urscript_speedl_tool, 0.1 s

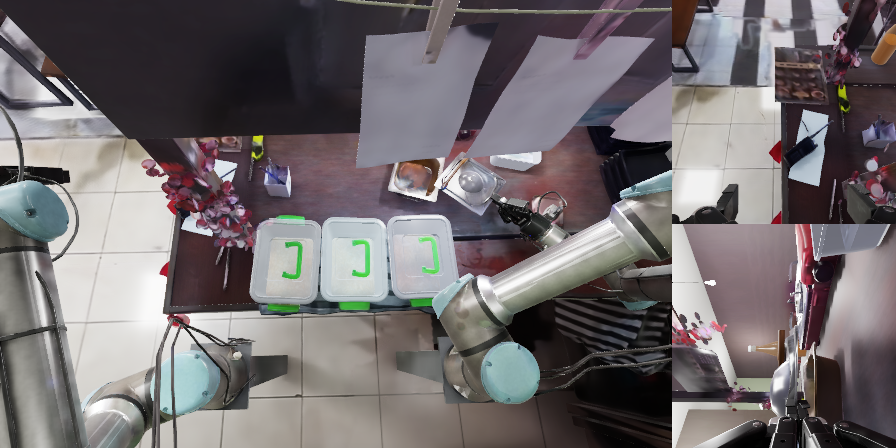R 494 991 453, -75 0 66, 0 100 0, 4. L -545 571 305, 0 89 46, 100 -1 3, 88. Camera 1094, 0 94 35, 100 0 0

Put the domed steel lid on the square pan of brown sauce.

speedl(in_tool([0.009, 0.005, 0.044, 0.00, -0.21, 0.00]), a=5) # right
rq_move(254) # right
speedl(in_tool([0.000, 0.000, 0.000, 0.00, 0.00, 0.00]), a=5) # left
rq_move(0) # left
